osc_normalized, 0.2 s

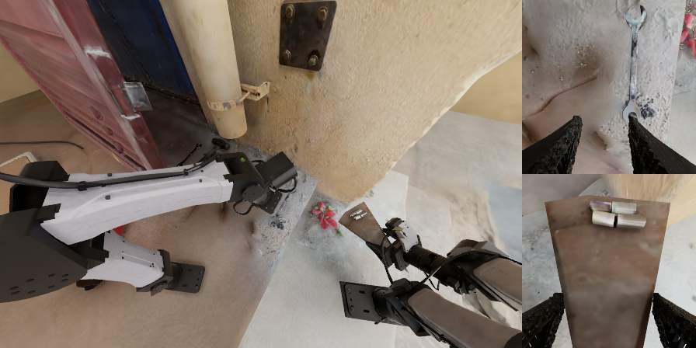R 177 -359 309, 58 36 -73, 58 -81 6, 83. L 240 31 411, 31 -11 -94, -44 -90 -4, 46. Camera 24 6 865, 58 10 -81, 10 -99 -5

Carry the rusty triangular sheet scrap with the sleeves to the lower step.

[-0.035, -0.129, -0.016, 0.006, -0.003, -0.152, 0.09, 0.004, -0.003, 0.000, -0.005, -0.002, 0.001, 0.02]
